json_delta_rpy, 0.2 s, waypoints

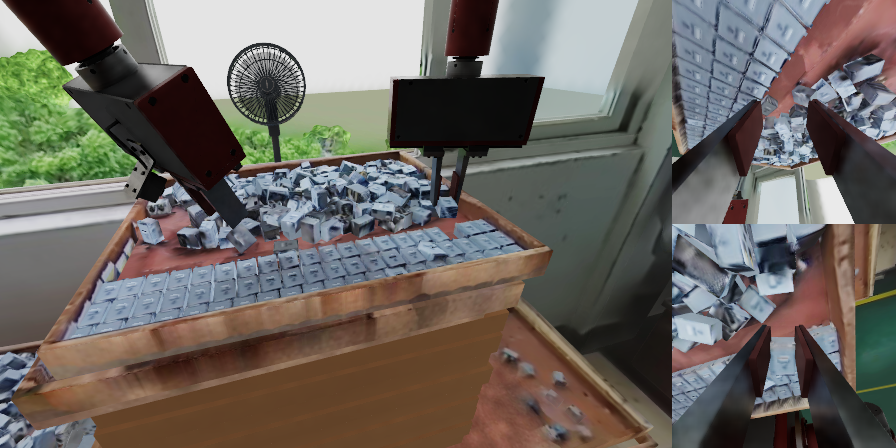R 441 -238 34, -1 0 -100, -28 -96 0, 19. L 415 45 65, 26 -33 -91, 80 60 1, 36. Base. Head -14 30. Camera 85 -11 215, 85 -18 -49, -22 -98 -2

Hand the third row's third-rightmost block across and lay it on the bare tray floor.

{"right": {"position": {"x": 0.1, "y": 0.0, "z": 5.7}, "rotation": {"roll": -0.4, "pitch": 0.2, "yaw": -6.3}, "grip": 0.00}, "base": {"forward": -0.1, "left": -0.1, "turn_left": 0.0}}
